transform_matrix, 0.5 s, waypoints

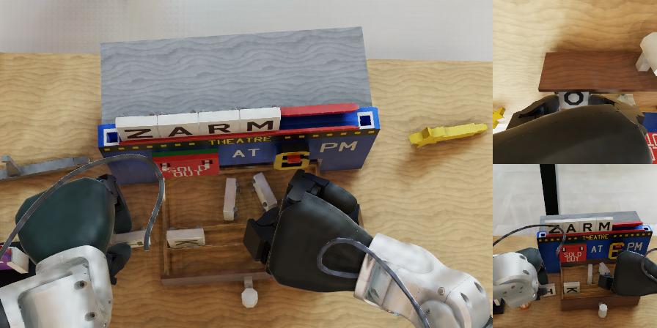R 339 -63 106, 52 4 -85, -9 100 0, 34, tips -27 57 126, -28 99 124, -58 39 54. L 309 118 111, 2 -29 -96, 100 8 0, 10, tips 12 72 123, 10 84 121, 46 35 50. Camera 144 -8 880, 31 0 -95, 2 -100 0
right matrix: -0.847 -0.085 0.525 0.339 -0.073 0.996 0.044 -0.063 -0.526 -0.001 -0.850 0.106; gripper: 0.034; thumb: -0.027 0.057 0.126; index: -0.028 0.099 0.124; middle: -0.058 0.039 0.054
left matrix: -0.081 0.996 0.024 0.309 0.952 0.084 -0.293 0.118 -0.294 -0.001 -0.956 0.111; gripper: 0.010; thumb: 0.012 0.072 0.123; index: 0.010 0.084 0.121; middle: 0.046 0.035 0.050

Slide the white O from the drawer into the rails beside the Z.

right matrix: -0.770 0.010 0.638 0.326 0.120 0.984 0.129 -0.062 -0.627 0.176 -0.759 0.186; gripper: 0.021; index: -0.028 0.100 0.124
left matrix: -0.110 0.992 0.067 0.308 0.873 0.129 -0.470 0.124 -0.475 0.007 -0.880 0.158; gripper: 0.026; thumb: 0.013 0.067 0.125; index: 0.012 0.088 0.123
